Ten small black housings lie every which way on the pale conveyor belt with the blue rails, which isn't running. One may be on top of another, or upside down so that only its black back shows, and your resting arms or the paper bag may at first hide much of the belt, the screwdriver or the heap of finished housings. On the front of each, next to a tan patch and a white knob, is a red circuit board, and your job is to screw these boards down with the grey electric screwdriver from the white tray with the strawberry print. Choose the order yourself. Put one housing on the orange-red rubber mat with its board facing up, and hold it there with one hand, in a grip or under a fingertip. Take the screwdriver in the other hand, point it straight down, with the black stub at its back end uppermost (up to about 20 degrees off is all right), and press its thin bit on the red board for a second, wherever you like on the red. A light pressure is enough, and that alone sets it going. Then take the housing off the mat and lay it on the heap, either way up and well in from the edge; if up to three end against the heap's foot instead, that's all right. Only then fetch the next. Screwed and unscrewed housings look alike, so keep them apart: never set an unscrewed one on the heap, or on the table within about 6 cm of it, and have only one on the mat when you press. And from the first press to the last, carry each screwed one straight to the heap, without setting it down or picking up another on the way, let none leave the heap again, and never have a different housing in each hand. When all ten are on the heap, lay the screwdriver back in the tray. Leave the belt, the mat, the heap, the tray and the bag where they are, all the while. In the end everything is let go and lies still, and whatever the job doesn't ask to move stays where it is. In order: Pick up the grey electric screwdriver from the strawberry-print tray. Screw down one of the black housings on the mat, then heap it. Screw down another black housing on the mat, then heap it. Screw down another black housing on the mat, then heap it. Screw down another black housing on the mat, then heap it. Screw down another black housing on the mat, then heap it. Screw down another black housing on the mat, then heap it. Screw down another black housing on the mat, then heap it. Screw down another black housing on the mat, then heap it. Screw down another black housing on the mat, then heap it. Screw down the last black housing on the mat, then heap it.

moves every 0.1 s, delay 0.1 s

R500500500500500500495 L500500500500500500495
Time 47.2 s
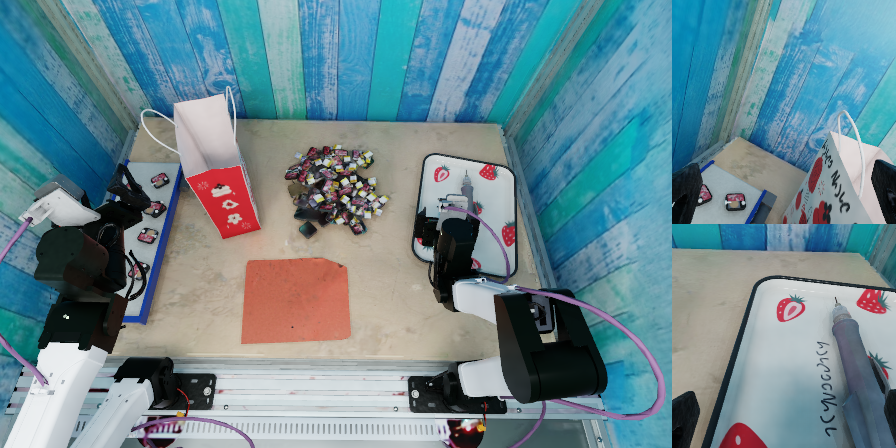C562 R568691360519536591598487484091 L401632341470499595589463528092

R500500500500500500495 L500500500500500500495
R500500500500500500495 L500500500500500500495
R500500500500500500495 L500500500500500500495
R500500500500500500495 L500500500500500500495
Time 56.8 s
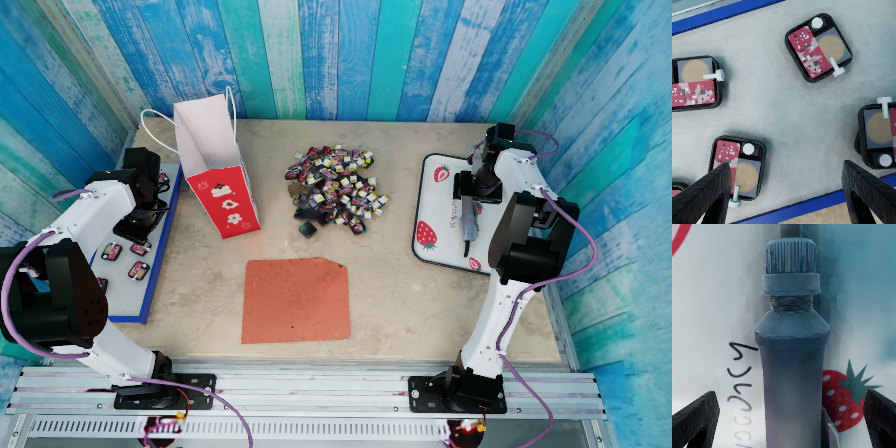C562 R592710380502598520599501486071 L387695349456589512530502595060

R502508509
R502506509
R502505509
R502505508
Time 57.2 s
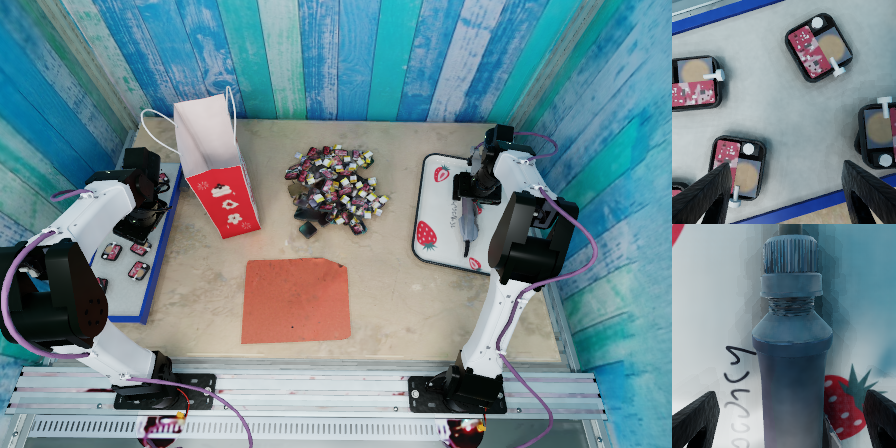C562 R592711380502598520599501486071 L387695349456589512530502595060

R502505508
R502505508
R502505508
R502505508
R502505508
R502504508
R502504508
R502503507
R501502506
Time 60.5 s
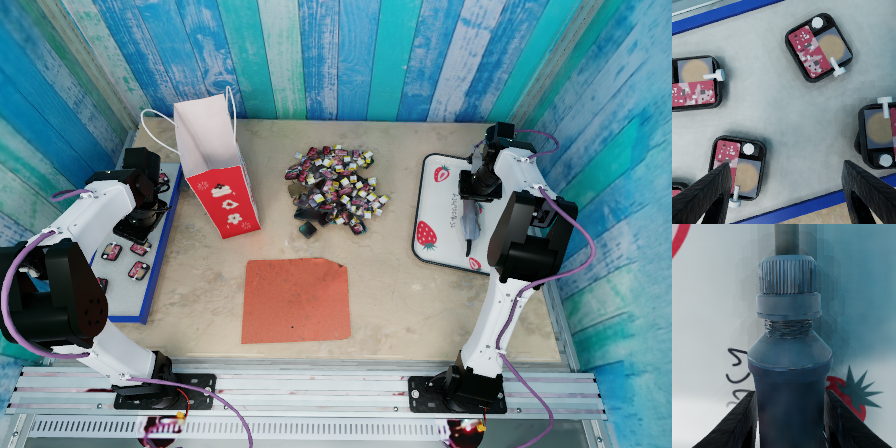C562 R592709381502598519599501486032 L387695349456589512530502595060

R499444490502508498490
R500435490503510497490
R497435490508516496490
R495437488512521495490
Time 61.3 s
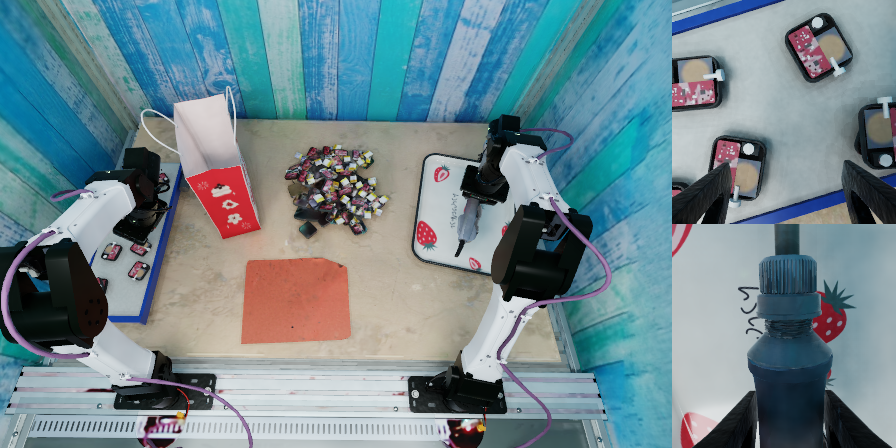C562 R588696370507598517592500462032 L387695349456589512530502595059

R493471480510524496490
R494471479510524495490
R493472476510525495490
R494475477508521496490
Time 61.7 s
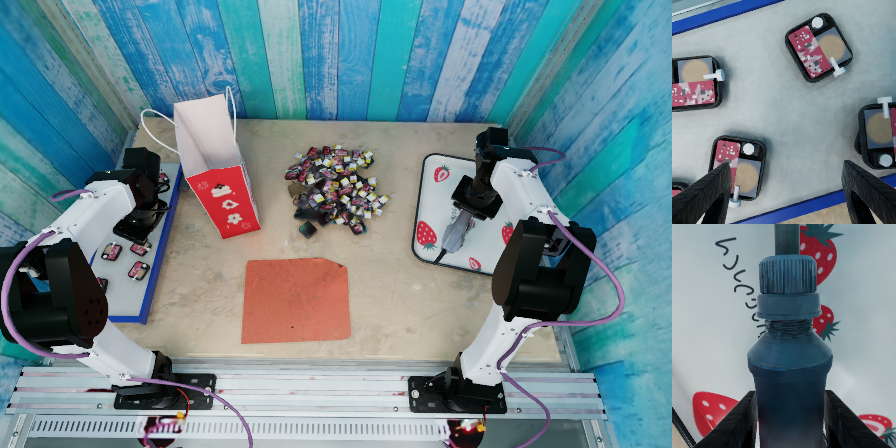C562 R584696361511598516582500443032 L387695349456589512530502595059

R491475473507521496490
R492476469506523496490
R493479468505520496490
R492479465504521496490
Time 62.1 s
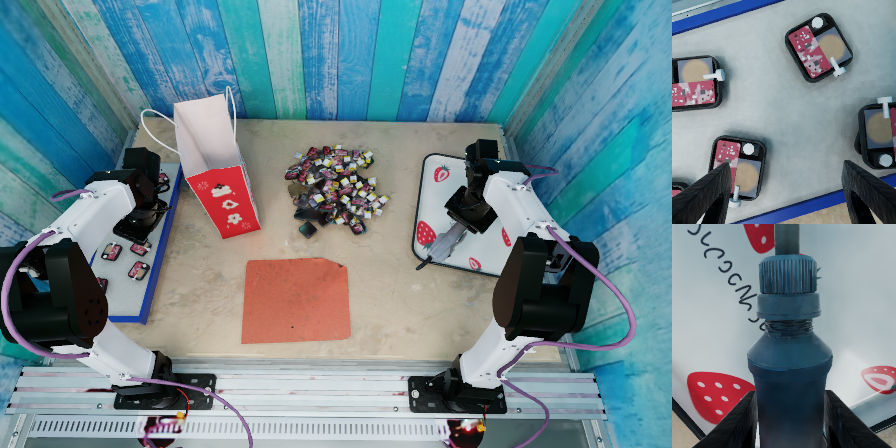C562 R579696353514598514571500429032 L387695349456589512530502595059

R492480461503523495490
R493482461501521495490
R492482456501523495490
R492483454502525495490
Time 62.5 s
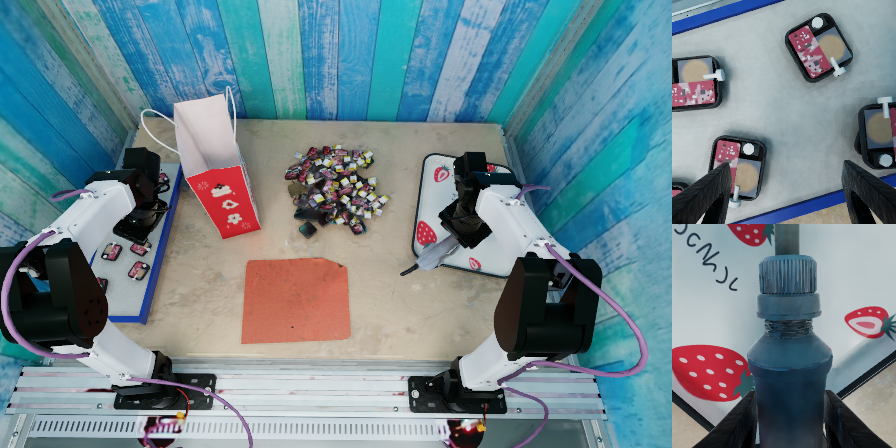C562 R575695344517598511558499418032 L387695349456589512530502595059

R496484461502521495490
R494484459502523495490
R494485458503525495490
R491487452503527495490
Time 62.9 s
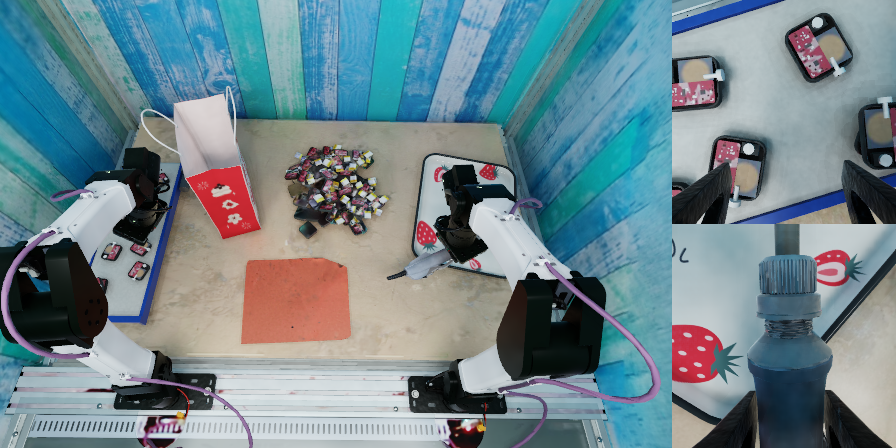C562 R571695334519598507542498409032 L387695349456589512530502595059

R490488450503527495490
R491491457504525495490
R492496463504523496490
R495503476506517497490
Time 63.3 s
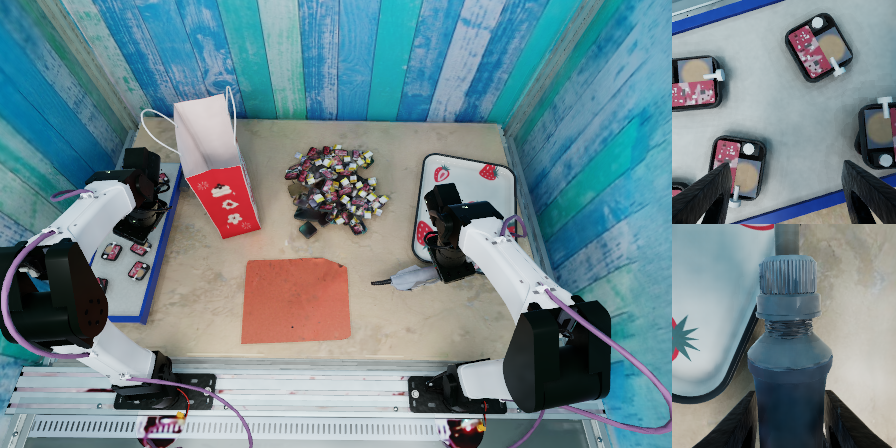C562 R565696323521598504522499403032 L387695349456589512530502595059

R496508487509512498490
R498513493508508497490 L496489500503505506500
R498515497508505497490 L491479500506510511500
R499516497506503497490 L492479495507513512500
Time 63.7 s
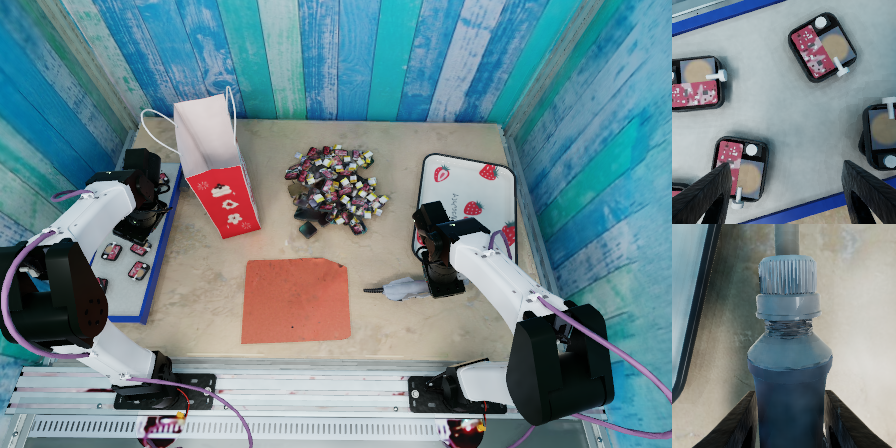C562 R562702317521598502513500401032 L387696348455588511531504595059

R501515496504502497490 L494475497510513511500
R502513495502502497490 L496477500510512509500
R503507497502502497490 L497481505509509507500
R503504497502501497490 L498488506507506505500
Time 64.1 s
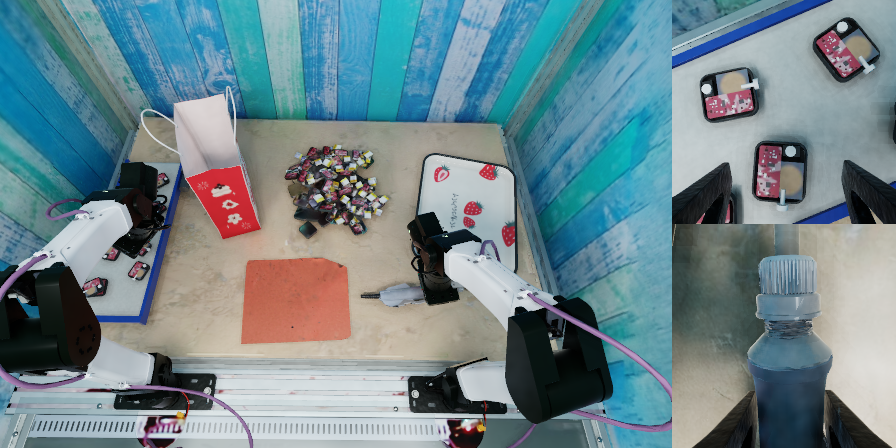C562 R561709315521598503512500401032 L385695342449585516539506592059

R502503496502501498490 L498491505507505503500
R502503494 L498492504507504502500
R502503493500501497490 L499491504507503502500
R502503494 L499490505508503502500
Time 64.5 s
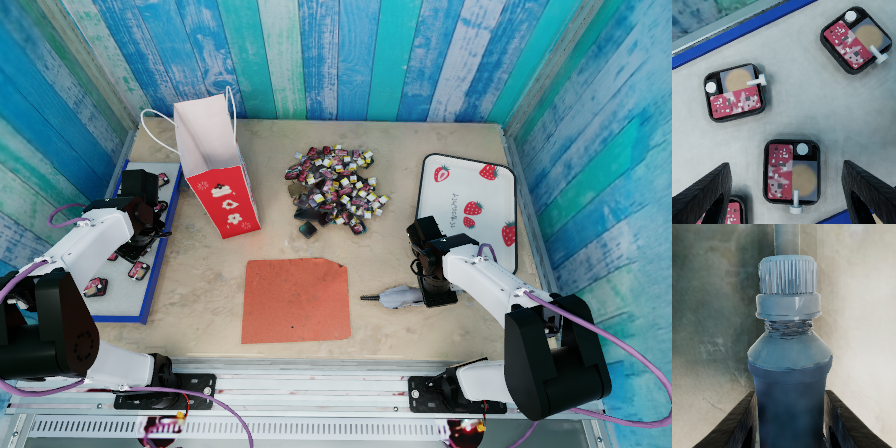C562 R561711315521598503512501401032 L385697340448584517542508590059

R502503494 L499491505507503501500
R503503493500501498490 L499491504507503501500
R503501493 L499489506508503501500
R503501493 L499488507508502501500
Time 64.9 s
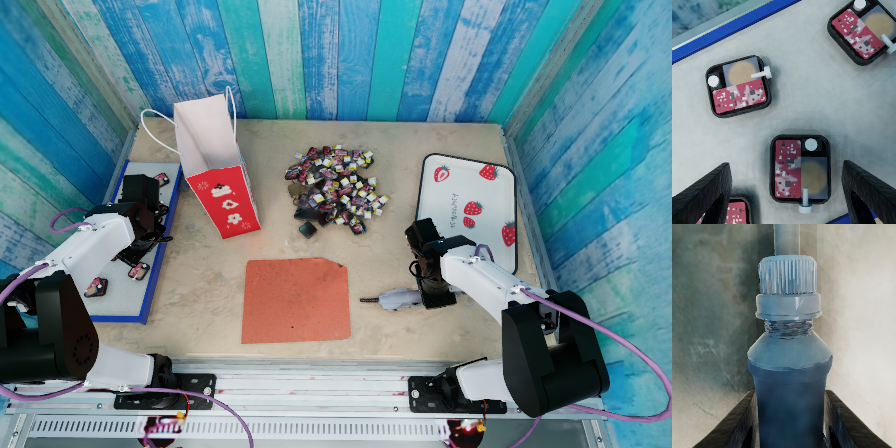C562 R561713314521598503513500401032 L385698339448584517543508590059

R503501493 L499486509508502501500
R502501493 L499485510508502501500
R502501493 L499486510507502501500
R503501493 L499486509507502501500
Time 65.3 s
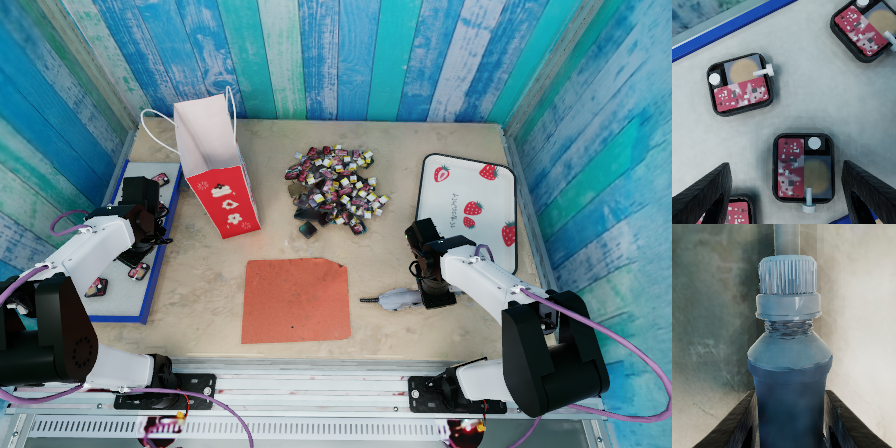C562 R561713314521598503513500401032 L385699338448584518543508590059

R503501493 L499486509507502501500
R503501493 L499486509507502501500
R503501493 L499486509507502501500
R503501493 L499486509507502501500
R503501493 L499487508507501501500
R502501493 L499492506505501500500
R502501493 L499497503
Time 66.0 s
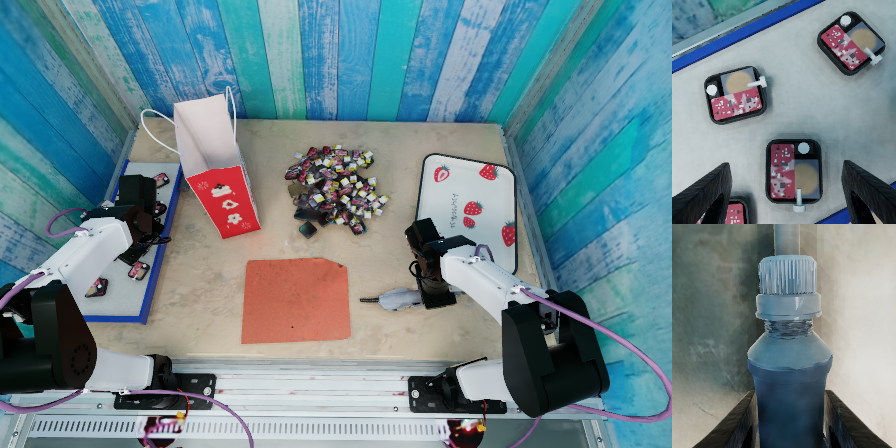C562 R561713314521598503513500401032 L385696340448582523545504589059

R503501493
R503501493
R503501493
R503501493
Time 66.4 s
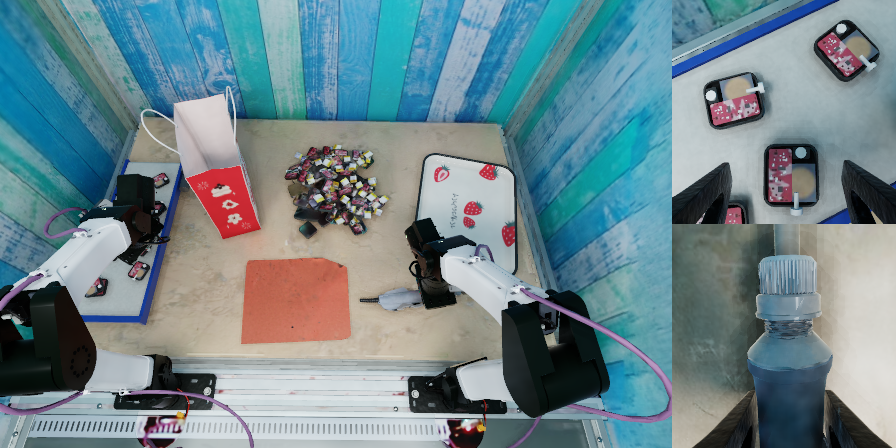C562 R561713314521598503513500401032 L384695340448582524545503589059

R503501493
R502501493
R503501493
R503501493
R503501493
R503501493500501498539
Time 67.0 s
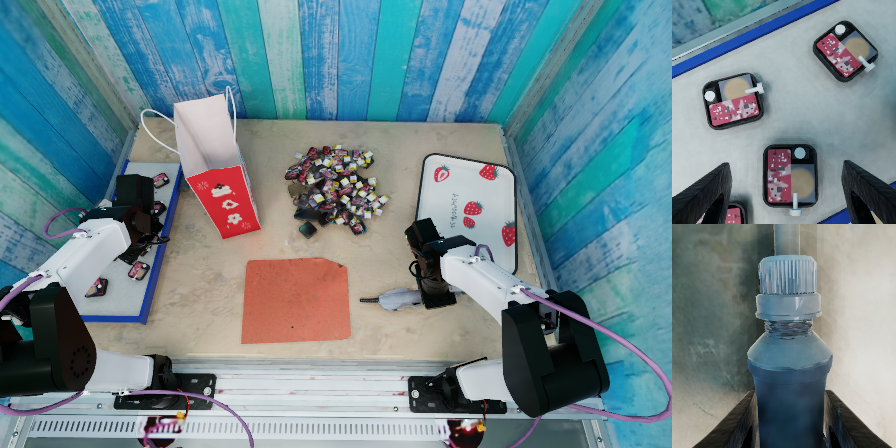C562 R561713314521598503513500401032 L384695341448582524545502589059

R503501493500501498539
R503500493500501498531
R502499493
R503499493
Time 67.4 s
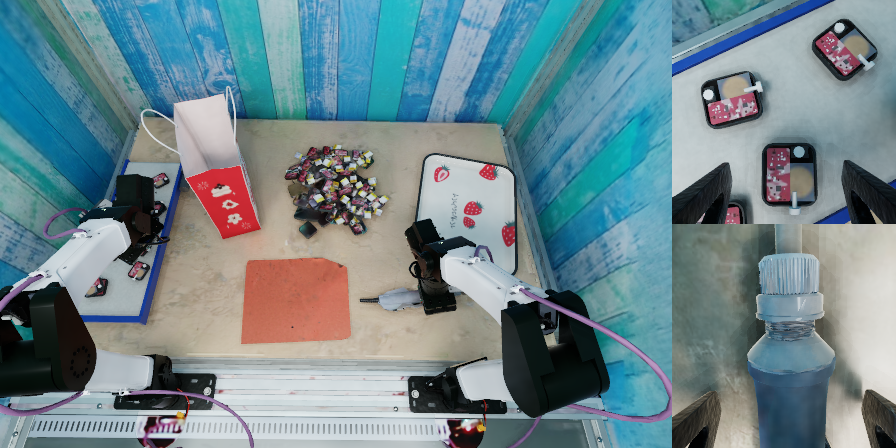C562 R561713315521598504513501401069 L385695341448582524545502589059

R503499493
R503499492
R503487489496495499500
R503475486493490499500
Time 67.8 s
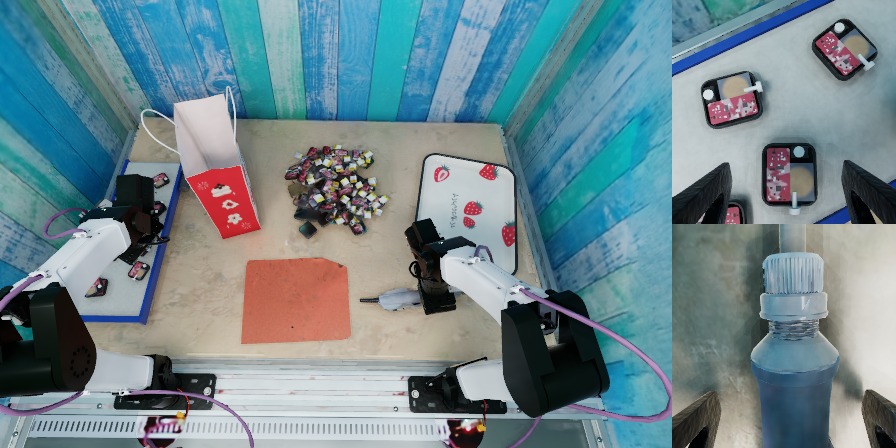C562 R561713315521598504513501401069 L385695341448582524545502589059

R503466486492485501500
R502458490493483502500
R503460491494483502500
R504464491494484502500
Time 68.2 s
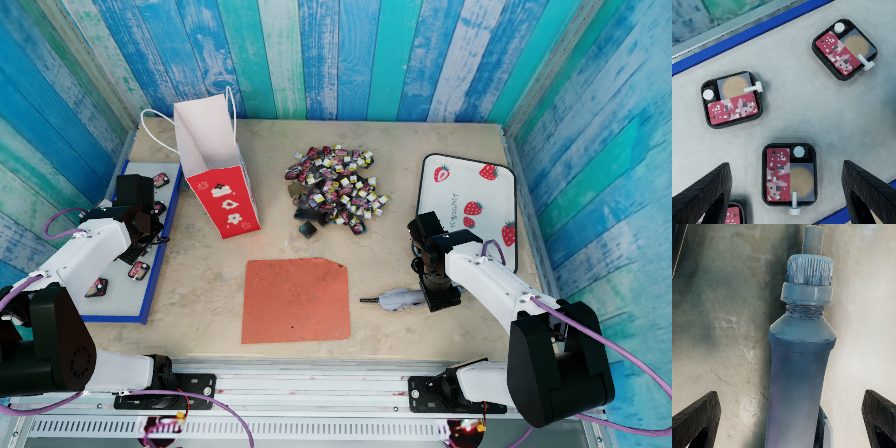C562 R560706315518598504526499403069 L385695341448582524545502589059

R504468491494485502500
R503469494496486502500
R503476493493467501500
R503482490490447499500
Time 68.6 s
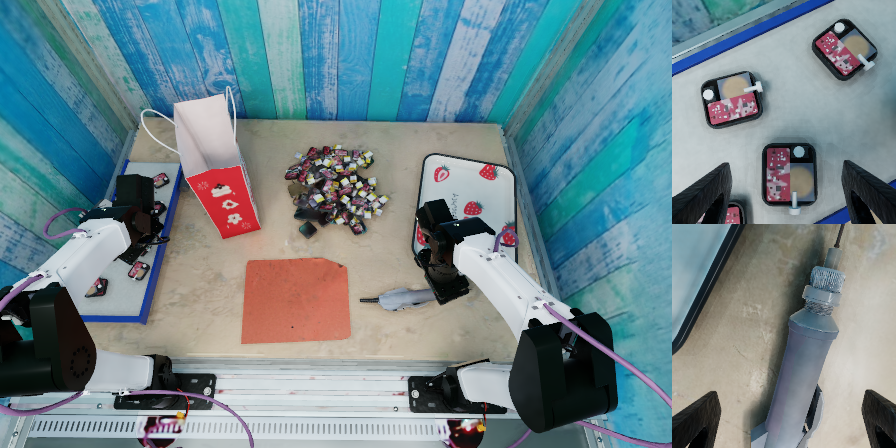C562 R560699317515599503540497408069 L385695341448582524545502589059

R503487488488432498500
R503488489487424497500
R503488491488421498500
R503487492488419498500
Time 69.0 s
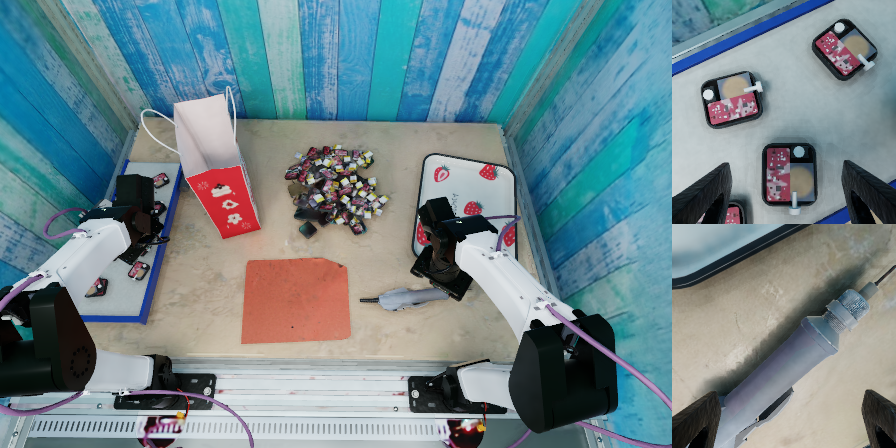C562 R560699316514599501585488449069 L385695341448582524545502589059

R503488492488418498500
R503488492488417498500
R503488493488417498500
R503488493488417498500
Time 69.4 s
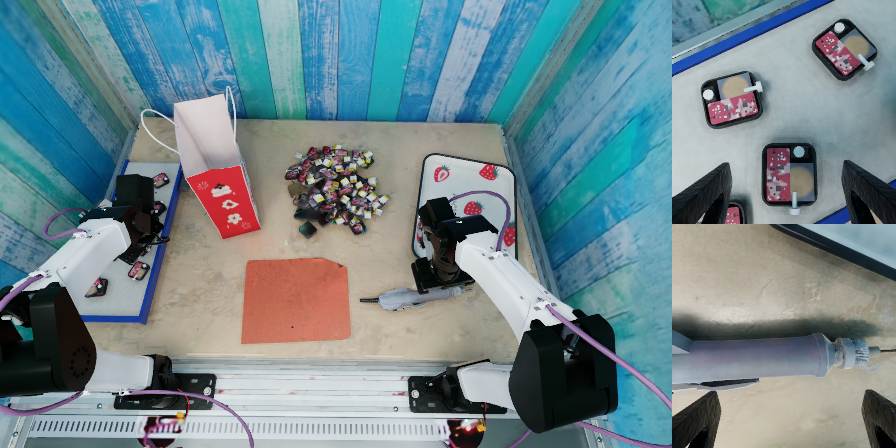C562 R560699316515599500596486526069 L385695341448582524545502589059

R503488493488417498500
R503488493488417498500
R503488493488417497500
R503488493488417497500
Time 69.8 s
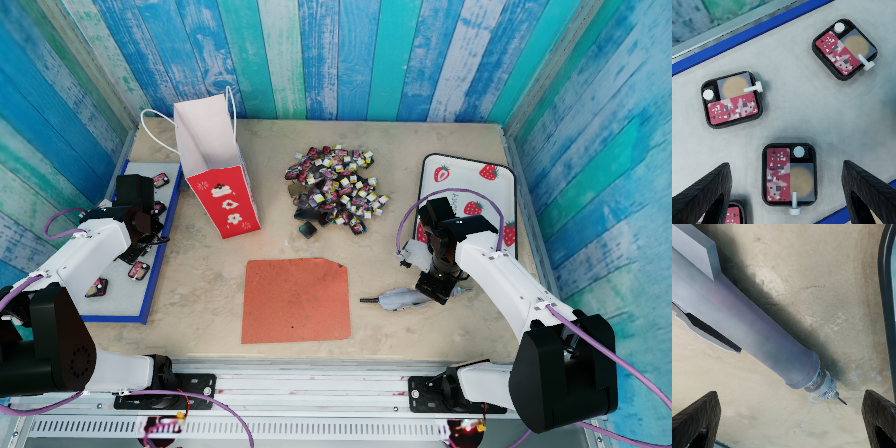C562 R560698315515599500547492588069 L385695341448582524545502589059

R503488493492440498500
R503488493495463498500
R503488493498481499500
R504488493499490499500
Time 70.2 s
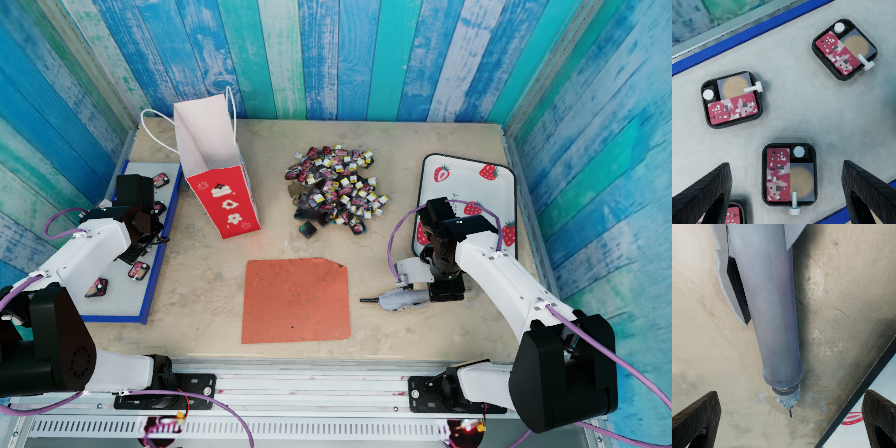C562 R560698315516599501494500600069 L385695341448582524545502589059

R504488493500495499500
R503488493500497499500
R503488493
R503488493
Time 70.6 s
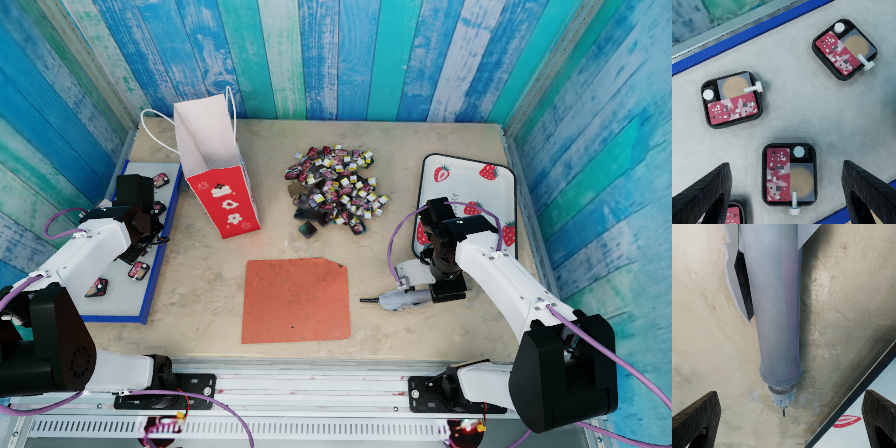C562 R560698315516599501488501599069 L385695341448582524545502589059

R503488493
R503488493
R503489494
R503493495
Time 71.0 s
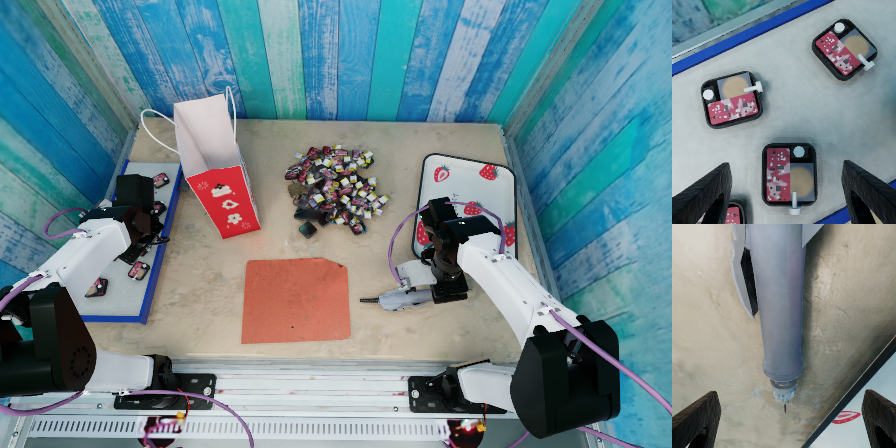C562 R560697315515599502487500599069 L385695341448582524545502589059

R502497496
R501499497
R501499498
hold
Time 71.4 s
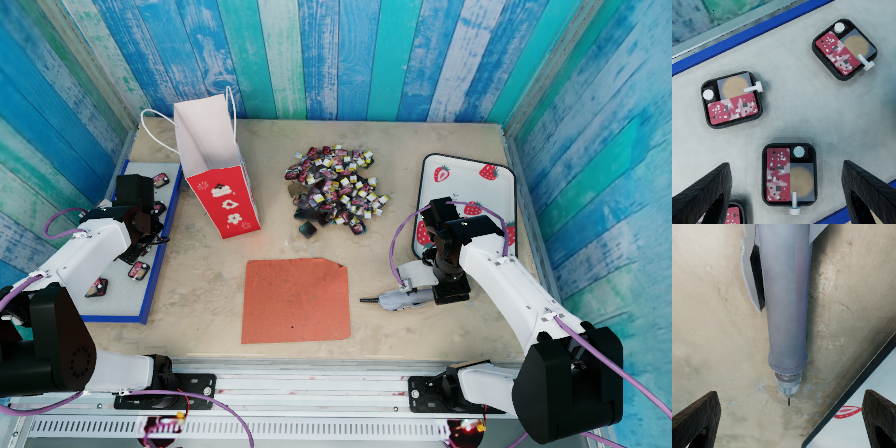C562 R561696314515599501487501599069 L385695341448582524545502589059

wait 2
R500513504502500499500
R499524507503500499500
R499532509504500499500
R499535507
R500532506
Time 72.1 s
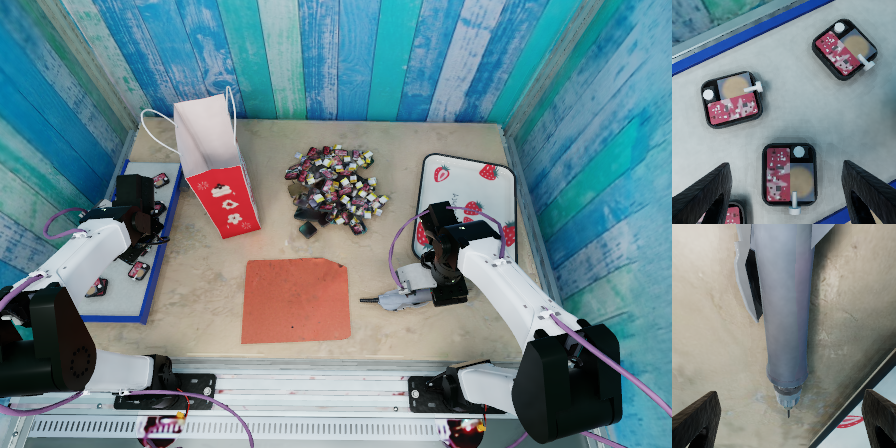C562 R561700314515599502487500599069 L385695341448582524545502589059

R500529505
R500523504
R501520502500501499500
R501519500
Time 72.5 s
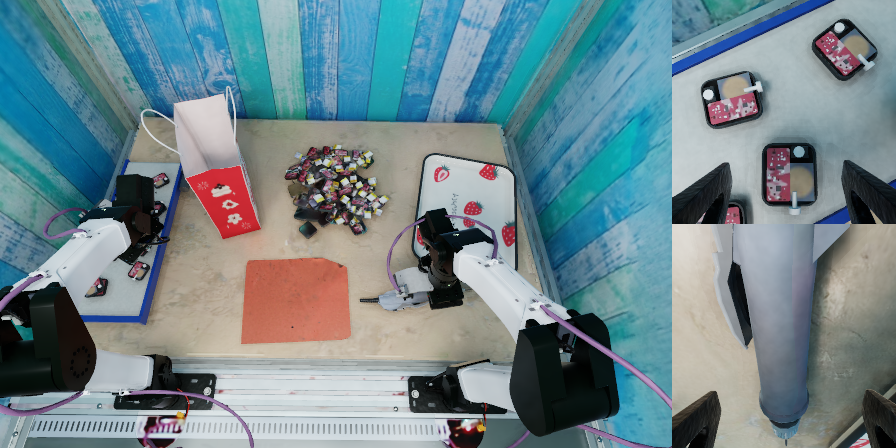C562 R561705314515599503487499599069 L385695341448582524545502589059

R501520497498500499500
R501518496
R501518497
R501518497
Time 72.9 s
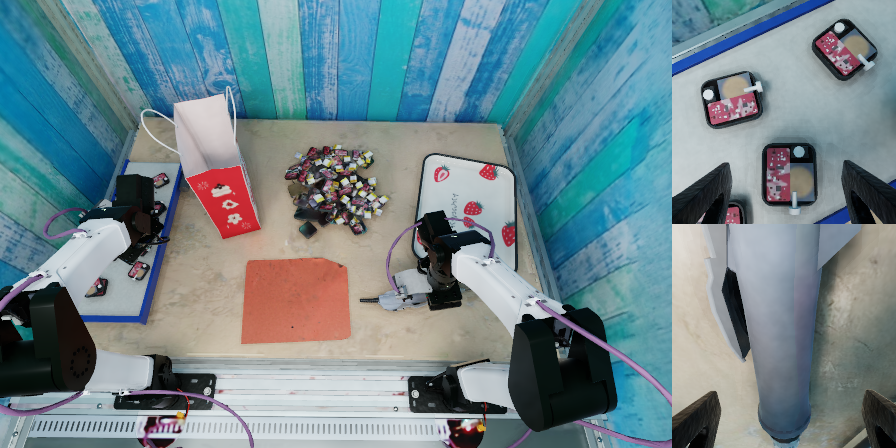C562 R561707314515599503487499599069 L385695341448582524545502589059

R501519496
R501517496
R501514497
R501512498
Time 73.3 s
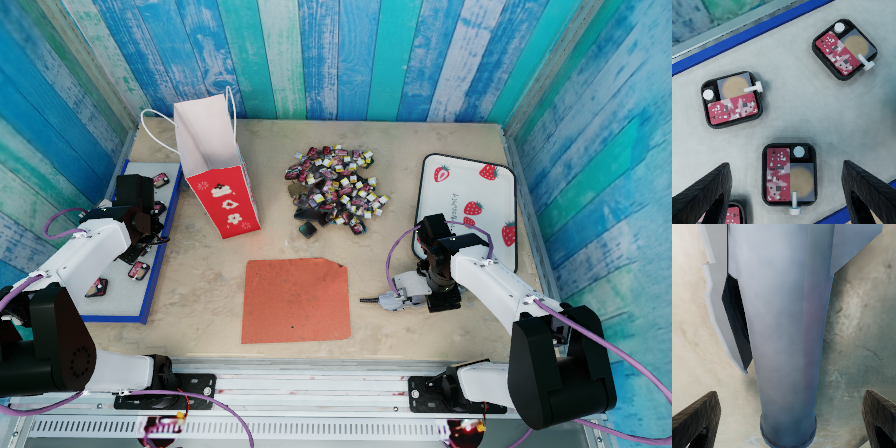C562 R561709314515599503487499599069 L385695341448582524545502589059

R501512498
R501512497
R500512497
R500512497
R501512497
R501512497
R501512497
R501512497
R501512497
R501512497
R501509497
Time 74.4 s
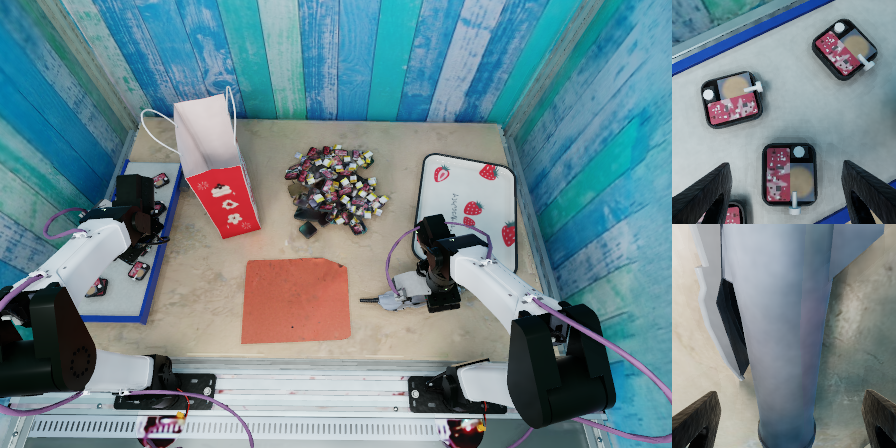C562 R561711314515599503487499599069 L385695341448582524545502589059

R501505499
hold
hold
hold
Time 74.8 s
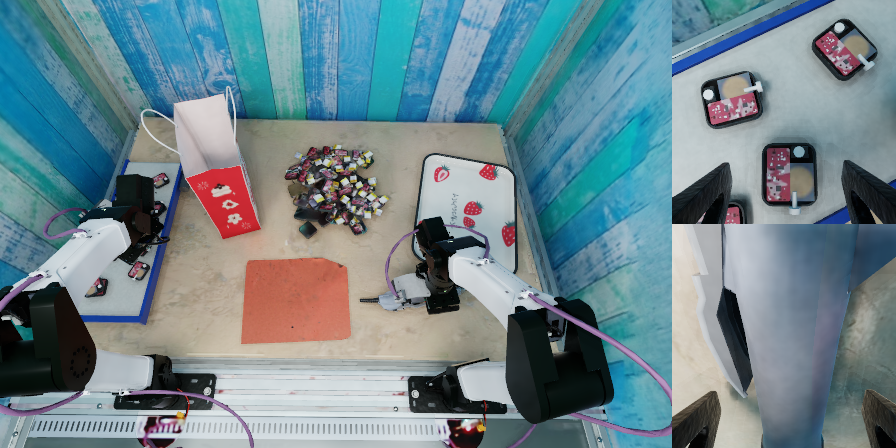C562 R561712313515599502487500599069 L385695341448582524545502589059

hold
hold
hold
hold
R500500500499500499460 L500500500500500500495
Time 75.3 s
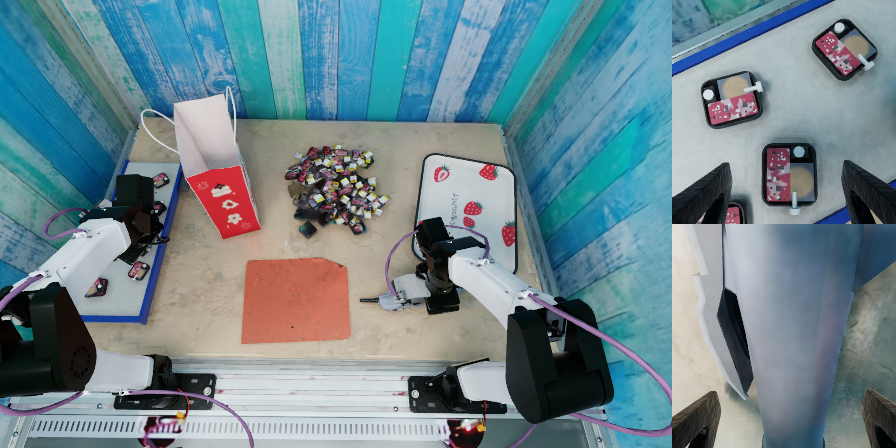C562 R561712313516599502487500599069 L385695341448582524545502589059

R500500500499501500460 L500500500499500500495
R500500500499500500460
R499499500499500500468
R499499500499500500468
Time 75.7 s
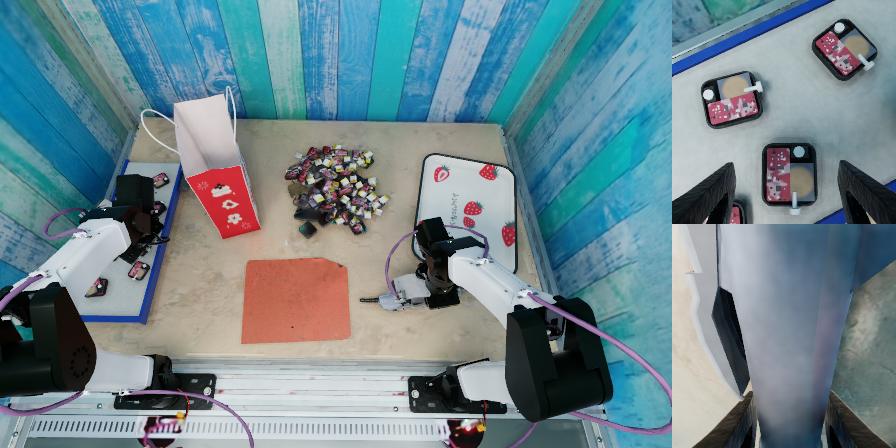C562 R561713313516599502487500599032 L385695341448582524545502589055

R499499500499500500469
R501486492496501499490
R503473484492501498490
R503470483492501498490
R497459489495503501490
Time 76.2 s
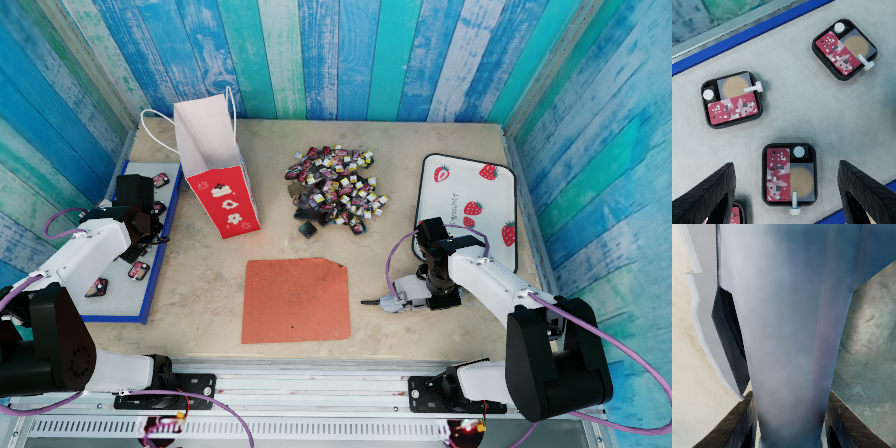C562 R562711311518598498487505599032 L385695341448582524545502589055

R492451495500504504490 L500499502
R488444498502505506490 L500499502
R478447500504507511490 L500499502
R468453500504509517490 L500499502
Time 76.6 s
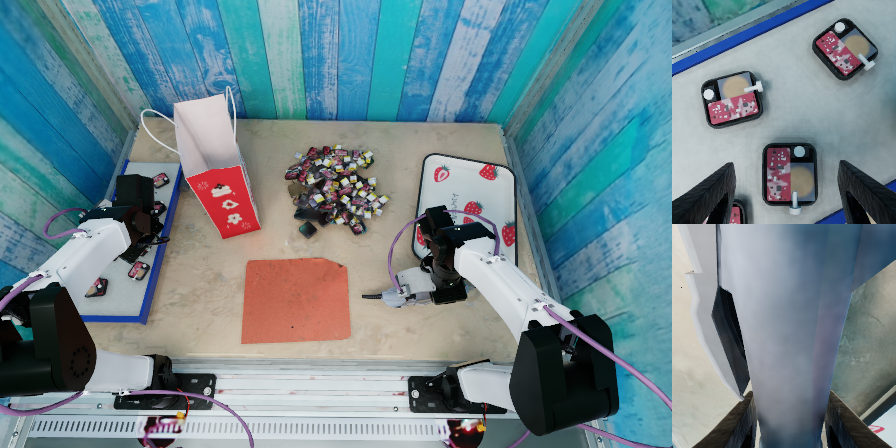C562 R561700312517598498489504599032 L385695341448582524545502589055

R469465497503508517490 L500499502
R464468501505508520490 L500500502
R459467507508509523490
R464470508508507520490
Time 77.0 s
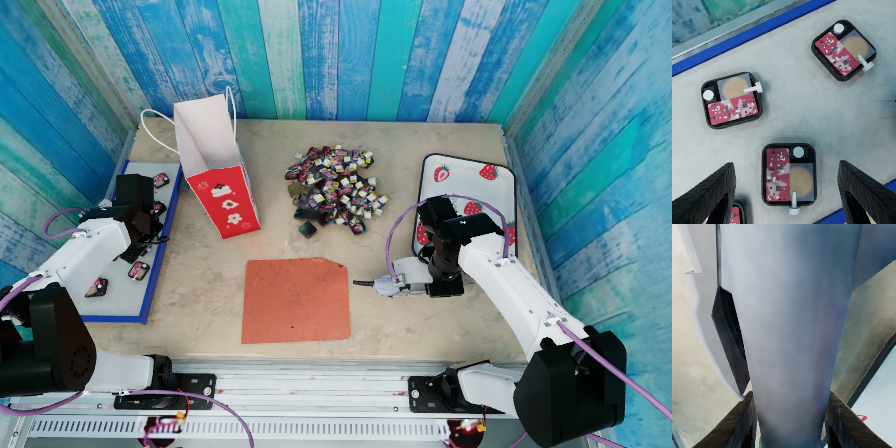C562 R555693313507600501495499600032 L385695341448582524545502589055

R459467512510508523490
R455465515512508526490
R448463516513510530490
R445460516513510533490
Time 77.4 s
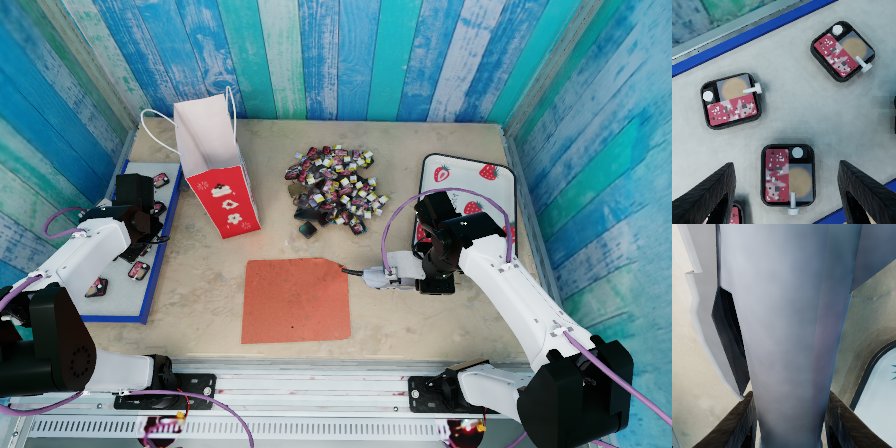C562 R547689314494600505503495600032 L385695341448582525545502589055

R444461514512511535490
R444463512510510536490
R445462512510510537490
R446462511509509537490
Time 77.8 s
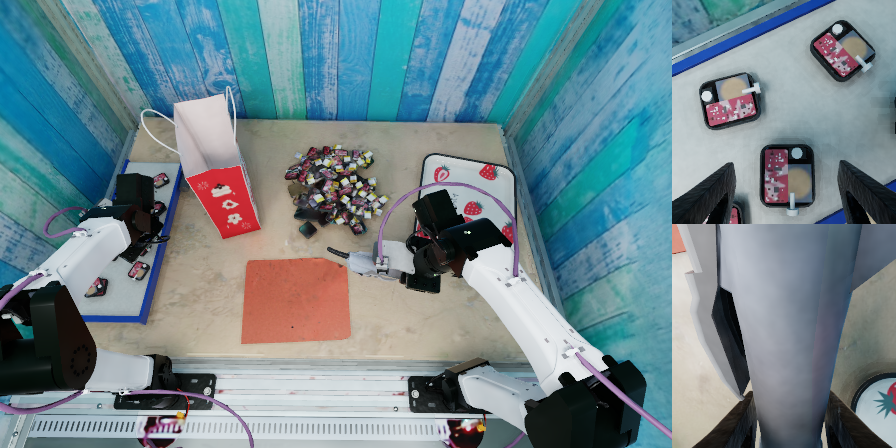C562 R536684316473595514515490598032 L385695341448582524545502589055

R448459512510508538490
R448455514511507539490
R450452514512507540490
R451449514512506540490
